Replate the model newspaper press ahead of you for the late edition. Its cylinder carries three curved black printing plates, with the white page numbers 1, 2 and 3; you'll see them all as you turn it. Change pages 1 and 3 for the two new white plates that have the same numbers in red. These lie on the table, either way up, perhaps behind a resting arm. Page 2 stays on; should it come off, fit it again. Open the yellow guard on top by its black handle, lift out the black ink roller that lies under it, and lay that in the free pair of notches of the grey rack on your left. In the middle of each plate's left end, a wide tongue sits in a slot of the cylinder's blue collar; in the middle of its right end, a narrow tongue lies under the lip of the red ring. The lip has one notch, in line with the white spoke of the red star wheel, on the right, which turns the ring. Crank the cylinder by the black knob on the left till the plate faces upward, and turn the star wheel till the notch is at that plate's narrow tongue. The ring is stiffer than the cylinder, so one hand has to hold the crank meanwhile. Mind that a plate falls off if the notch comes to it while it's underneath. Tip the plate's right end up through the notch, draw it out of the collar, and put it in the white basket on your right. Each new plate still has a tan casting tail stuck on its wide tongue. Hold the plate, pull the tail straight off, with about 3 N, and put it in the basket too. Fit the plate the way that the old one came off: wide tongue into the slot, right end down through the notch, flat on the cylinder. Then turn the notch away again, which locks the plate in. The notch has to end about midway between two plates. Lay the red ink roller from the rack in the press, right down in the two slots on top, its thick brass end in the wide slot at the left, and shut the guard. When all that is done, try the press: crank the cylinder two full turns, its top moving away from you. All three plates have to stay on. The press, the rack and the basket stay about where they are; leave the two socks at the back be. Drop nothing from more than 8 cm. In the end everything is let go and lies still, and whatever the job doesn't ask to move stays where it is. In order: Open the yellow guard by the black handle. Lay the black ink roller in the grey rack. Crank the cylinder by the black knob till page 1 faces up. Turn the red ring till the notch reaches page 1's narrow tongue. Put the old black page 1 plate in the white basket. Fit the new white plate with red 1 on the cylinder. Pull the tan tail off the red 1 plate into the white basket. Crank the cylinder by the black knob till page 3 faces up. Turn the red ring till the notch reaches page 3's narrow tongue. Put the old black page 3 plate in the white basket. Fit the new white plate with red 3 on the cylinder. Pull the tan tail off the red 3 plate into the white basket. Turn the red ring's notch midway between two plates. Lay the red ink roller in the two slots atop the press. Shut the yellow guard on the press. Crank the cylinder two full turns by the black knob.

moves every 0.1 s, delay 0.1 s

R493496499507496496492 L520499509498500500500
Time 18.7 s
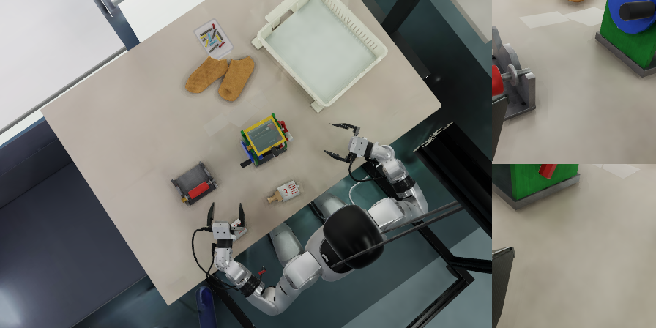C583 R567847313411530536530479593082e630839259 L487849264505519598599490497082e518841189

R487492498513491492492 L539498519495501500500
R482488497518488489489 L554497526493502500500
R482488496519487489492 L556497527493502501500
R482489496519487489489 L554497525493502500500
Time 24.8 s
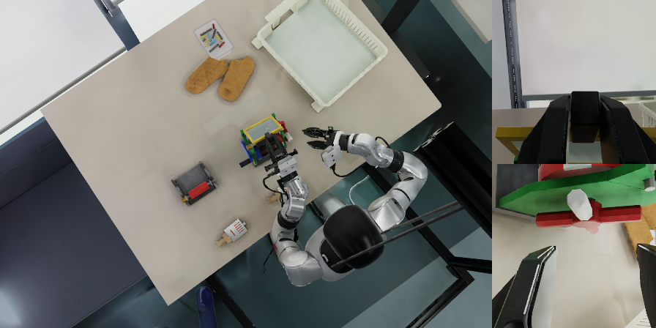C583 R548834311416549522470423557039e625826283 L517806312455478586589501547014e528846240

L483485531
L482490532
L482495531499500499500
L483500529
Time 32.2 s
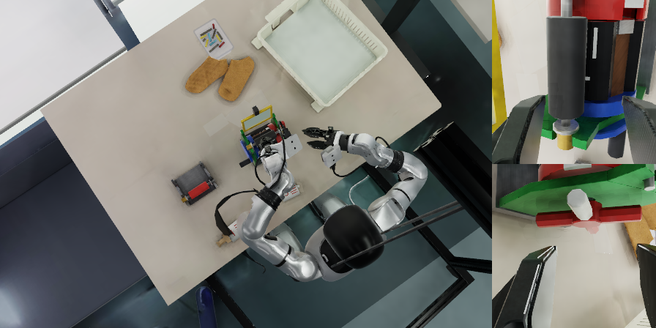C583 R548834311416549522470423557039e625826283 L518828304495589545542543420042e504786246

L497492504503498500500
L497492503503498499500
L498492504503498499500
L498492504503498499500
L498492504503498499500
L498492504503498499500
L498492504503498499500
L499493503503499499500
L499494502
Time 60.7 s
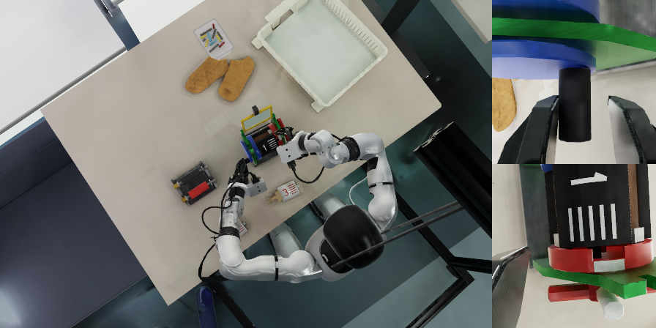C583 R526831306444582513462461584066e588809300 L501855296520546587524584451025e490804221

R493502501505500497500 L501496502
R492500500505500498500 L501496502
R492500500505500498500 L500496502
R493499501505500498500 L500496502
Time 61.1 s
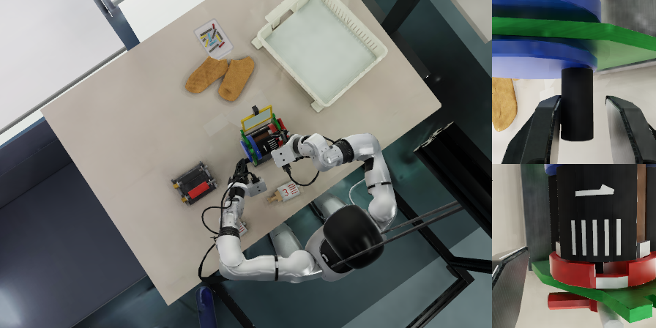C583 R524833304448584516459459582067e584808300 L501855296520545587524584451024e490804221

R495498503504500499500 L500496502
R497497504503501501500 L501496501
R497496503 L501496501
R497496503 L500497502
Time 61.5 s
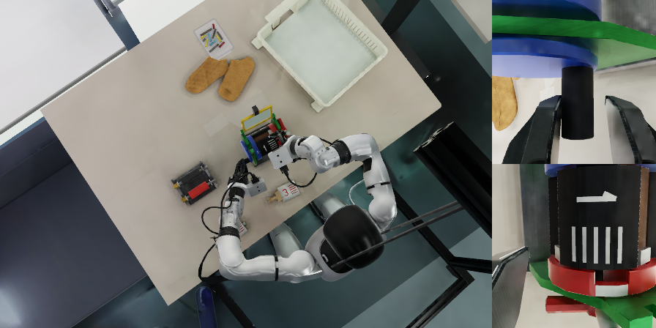C583 R523834304450585517458458581067e583807299 L500855296520545587524584451023e490804221

R497496502 L501497502
R498496502 L501497502
R498496502 L502497502
R498496503 L501497502
R498496503 L501497502
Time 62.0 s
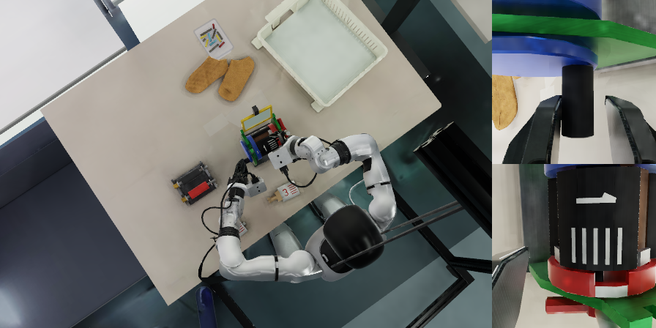C583 R523834304450585518458458580067e583807299 L500855296520545587524584451023e490804221

R498496503 L501497502
R498496503 L501497502
R498496503 L501497502
R498496503 L501497502
R498496503 L501497502
R498497502 L501498502
R499498501
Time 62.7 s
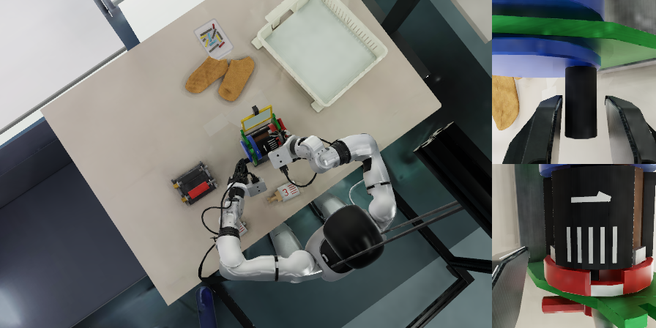C583 R523833305449584519459457580067e583807299 L500854296520545587524584451023e490804221

R498497500
R499498500
R499498500
R499498500
R499498500
R499498500
R499498500
R499498500
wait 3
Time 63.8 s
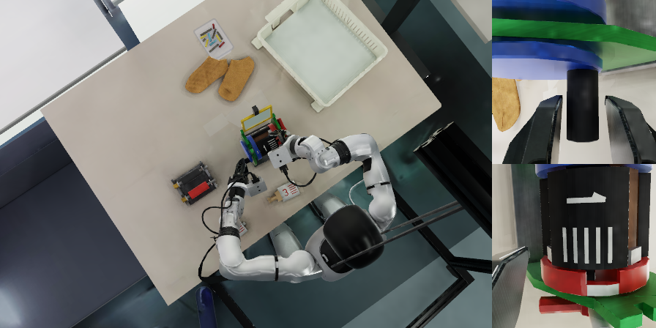C583 R522833305449584519459457580067e584808299 L501854297520545587524584452023e490804221

hold
R512494505496496505500
R525489510493493510500
R524489507493492509500
R520490506491490510492
R523493512487490510492
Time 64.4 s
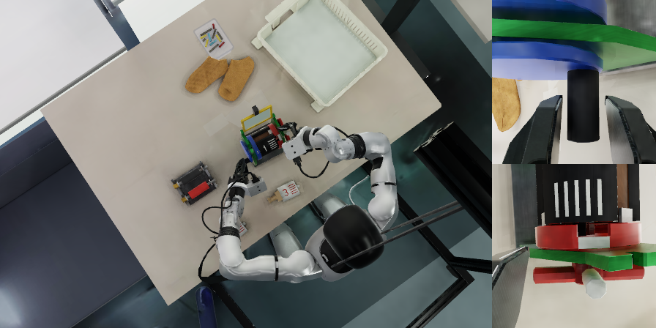C583 R530830309440580511459458581065e594811300 L501854297520544587524584452023e490804221

R525503522482494508474
R519507525480495506478
R511507517485496503489
R499512507492498501500
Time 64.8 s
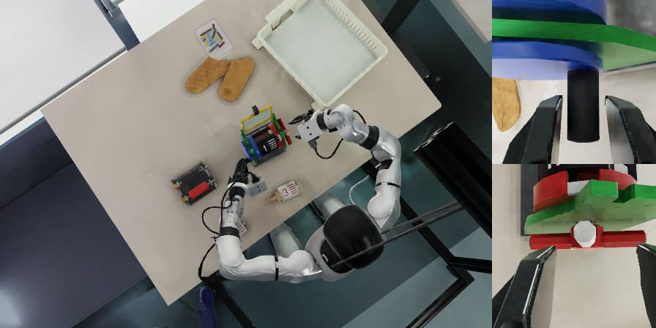C583 R538831317434575493457470585039e602815299 L501854297520544587524584452023e490804221

R488518496496498500500
R483523494498499500493
R484525496499500499493
R490517497499500499472e495503500 L499500500500500500488
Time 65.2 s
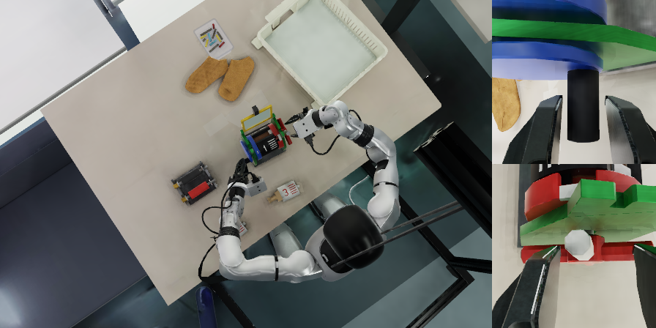C583 R533836317432573488456473586034e599817299 L501854297520544587524584452023e490804221

R497510498499500499475 L499500500500500500488
R501504500499501499488 L500501499499500500494
R500502501500501500495 L501502499499500500495
R500502501500501500495 L501502499499500500495
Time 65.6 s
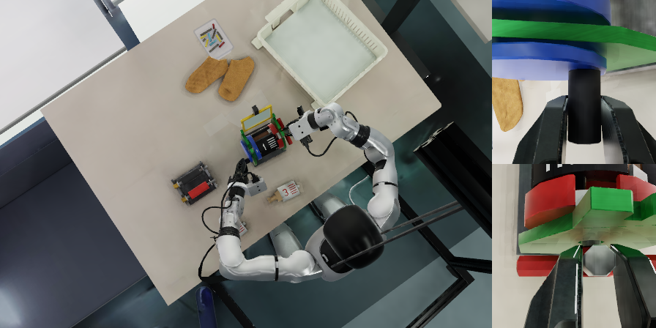C583 R532839317433573487455474586013e598817299 L501854297520544588524585452017e490804221

R500502501500501500495 L500502499499500500505
R502502499507501504490 L500500499
R503502497514501508490 L500499500
R504502496519501511490 L500497501
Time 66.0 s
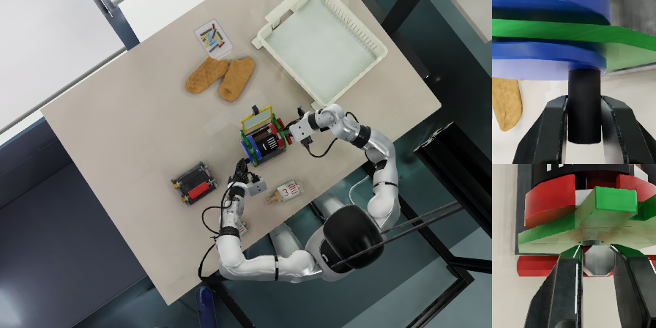C583 R532839316431572491456469584013e600818298 L501854297520544588524584452017e490804221

R504502497520501511490 L501495501
R503501498513501507490 L501495502
R502500500506501503490 L501495502
R502500502 L500498500
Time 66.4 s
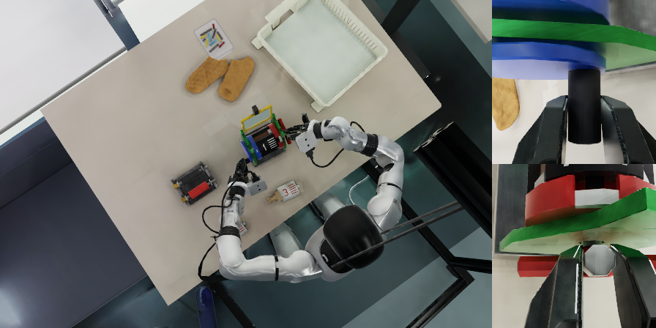C583 R533840315424565504460449576013e607822296 L501854297519546587524584450017e490803221

R502500502 L499502498
R502500502501501500522 L500501498
R502500502501501500522 L501501499
R502501500500501500515 L501501499
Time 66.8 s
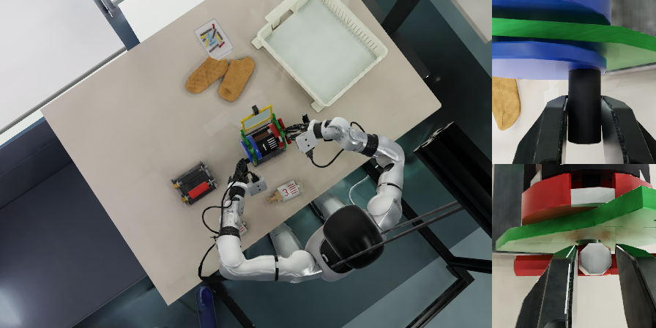C583 R533840315424564506461447576025e607822296 L501854297519545587525584452017e490803221

R502502499 L501501499
R502502499 L501501499
R502502499 L501501499
R502502499 L501501499
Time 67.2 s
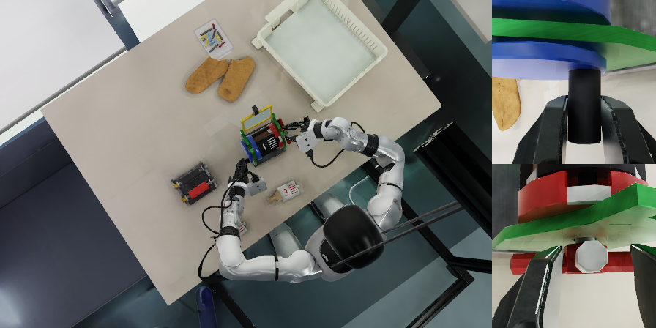C583 R533840315423564507462447575033e607822296 L501854297520544587524584452017e490803221

R509496498
R517489498 L501501499
R516479491498502496500 L501502499499500500514
R509471485497503494500 L500503500499500500507
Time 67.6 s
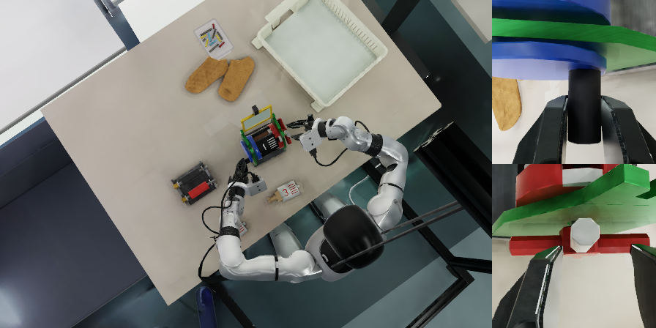C583 R536837316424565509462446575033e608820296 L501854297520544587524584452019e490804221

R492479481498506490513 L499503500
R483493481498508487513 L498502500
R481506483498508486507 L498502499
R487514490500508487523 L498502499
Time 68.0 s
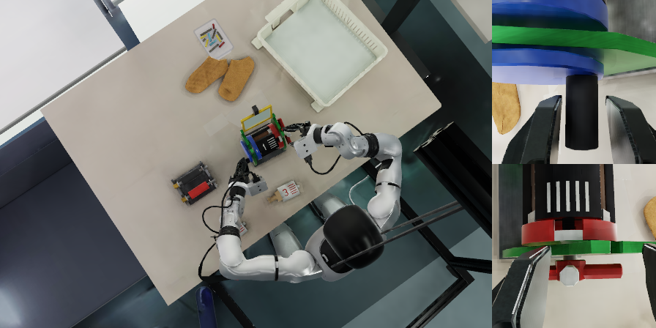C583 R531826310430570512461448576045e601813300 L501854297521544587524584452024e490804222

R491516493501507489522 L498501499
R493515496501506491511 L498501499
R494512498501505493500 L497501499
R495509499501504494500 L497501499
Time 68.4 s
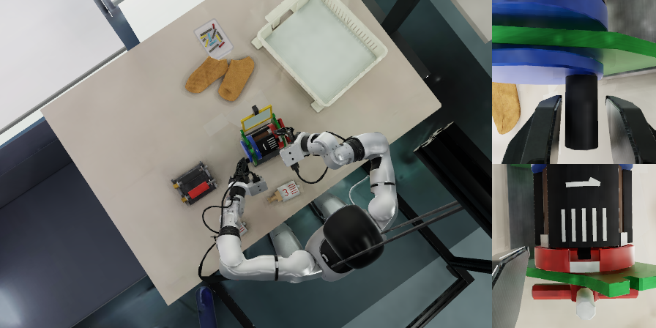C583 R526829306439577517460451578067e591809301 L501854297521544587524584452024e490804222

R496507499501503495500 L497501499
R496507499501503496500 L497501499
R496507499501502496500 L497502499
R495506499502502496500 L498502499
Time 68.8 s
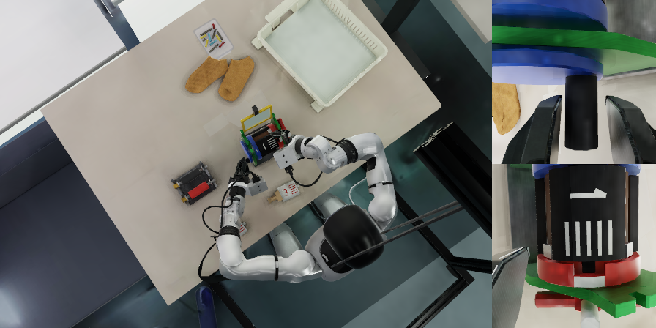C583 R523831305443580520460452578067e586808300 L501854297521544587524584452024e490804222

R498505500501502497500 L498501499
R500504501 L498501499
R502503501 L497501499
R501503501 L496501499
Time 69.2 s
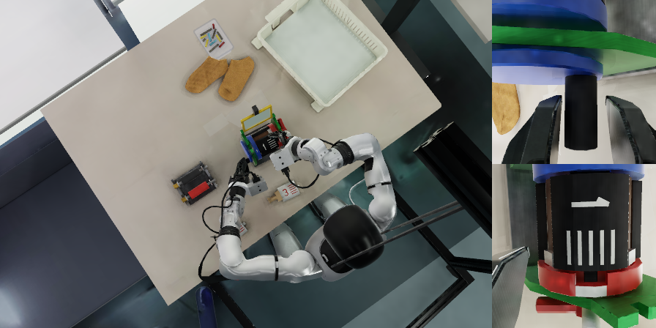C583 R522832304445581522460452578067e584807300 L501854297521544587524584452024e490804222

R501502501 L496501500
R501502501 L497501499
R501502501 L498501499
R501502501 L498501499
R501502501 L497501500
R501502500 L496501500
R501502500 L497501499
R501502501 L498501499
L497501499
L496501500
L497501499
L498501499
L497501499
L496501500
L497501500
L498501499
L497501499
L497501499
L497501500
L497501499
L497501499
L498501499
R496506501 L497501499
R492511503 L497501500
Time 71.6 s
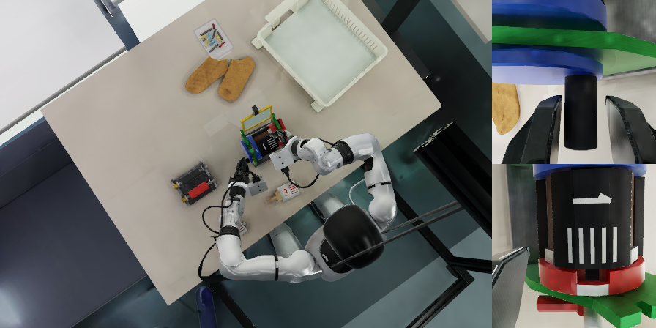C583 R522833305446581522460452578067e584808300 L501854297521544587524584451024e490804222

R490515504501500500500 L497501499
R489515504 L497501499
R489515504 L498501499
R488514504501500500500 L497501499
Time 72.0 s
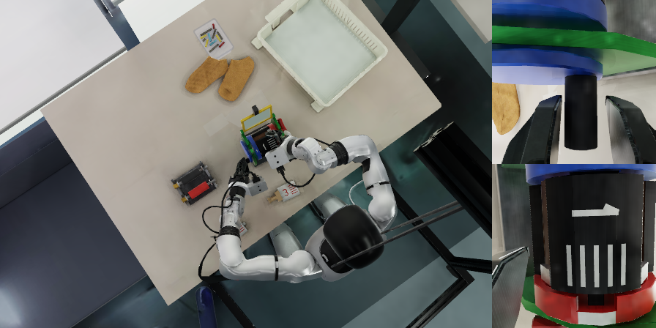C583 R519838306446581523460452578067e582811299 L501854297521544587524584451024e490804222

R492509502501500500472 L497501499
R496503501501500500472 L497501499
R499500500501500500485 L497501500
R499499499501500500491 L497501500
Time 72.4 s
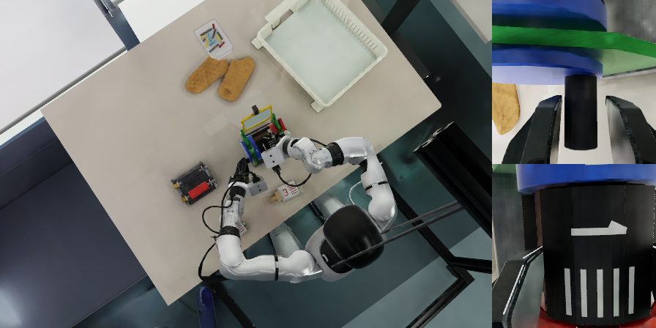C583 R517841307447581523460452578050e581813298 L501854297521544587524584451024e490804222

R499499500501500500491 L497501499
R499499500501500500491 L498501499
R500498499503503496490 L497501499500499501512
R501496499506506491490 L496501500500499501512
